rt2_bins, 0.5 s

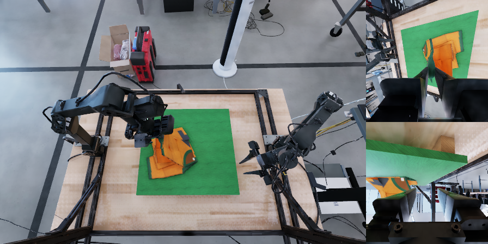R -112 -246 152, -20 80 -57, -97 -26 -2, 40. L -27 98 316, -10 -41 -91, 4 91 -41, 12. Camera -259 9 931, 42 1 -91, 0 -100 -1

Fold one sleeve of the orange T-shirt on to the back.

0 128 128 128 128 128 128 128 133 106 134 114 129 130 255
